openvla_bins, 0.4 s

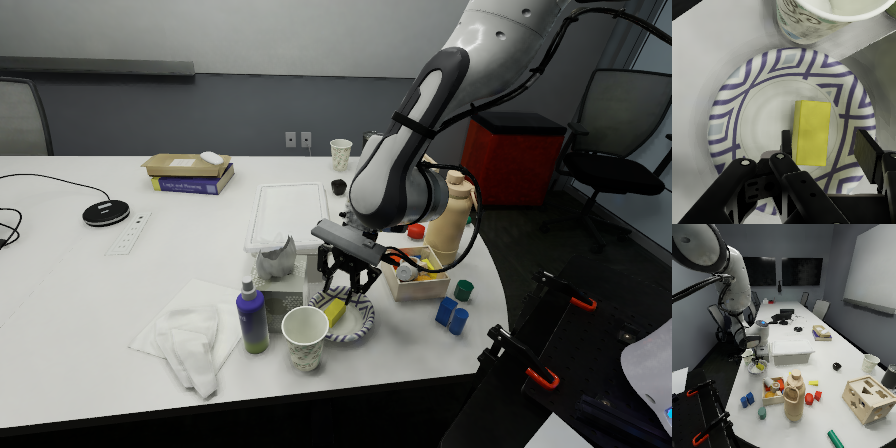R 3 152 706, -28 89 37, -86 -40 31, 51. Camera 605, 4 -82 -57

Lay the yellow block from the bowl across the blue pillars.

128 127 128 128 127 128 145
